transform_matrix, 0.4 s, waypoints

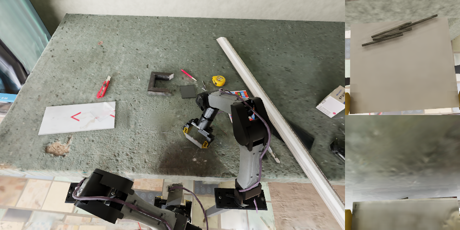R 248 -124 31, -46 33 -82, -61 -79 3, 90. L -17 -27 -1, 56 -4 -83, -9 -100 -1, 90. Camera -125 -12 835, 53 0 -84, 3 -100 2
right matrix: 0.641 -0.615 -0.460 0.248 -0.520 -0.788 0.329 -0.124 -0.565 0.029 -0.825 0.031; gripper: 0.090
left matrix: 0.823 -0.090 0.561 -0.017 -0.081 -0.996 -0.041 -0.027 0.562 -0.012 -0.827 -0.001; gripper: 0.090

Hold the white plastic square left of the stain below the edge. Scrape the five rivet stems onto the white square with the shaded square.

right matrix: 0.640 -0.615 -0.460 0.248 -0.521 -0.788 0.329 -0.124 -0.565 0.029 -0.825 0.031; gripper: 0.075
left matrix: 0.795 -0.062 0.603 0.006 -0.054 -0.998 -0.031 -0.028 0.604 -0.008 -0.797 0.001; gripper: 0.076
